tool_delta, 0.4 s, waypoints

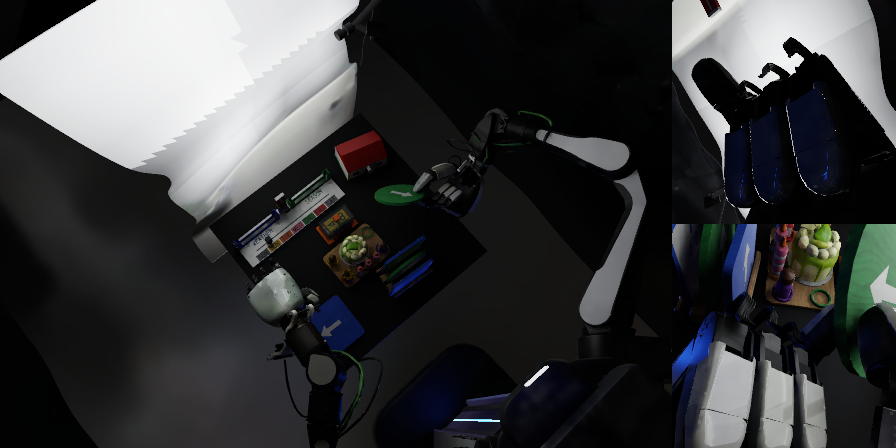R 180 1247 435, -97 25 6, -13 -66 74, 6, tips 40 87 64, 43 55 69, 23 74 5, 38 72 -9, 49 71 -26. L -85 1164 209, 42 66 62, -75 -14 65, 24, tips 34 -98 74, 34 -46 75, 17 -76 7, 31 -76 -4, 42 -79 -24. Camera 1392, 0 96 28, 100 0 0

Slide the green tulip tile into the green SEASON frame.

R562512520505481544494t500500500i500500500 L392514561526517538505t500500500i500500500m500500500l500500500
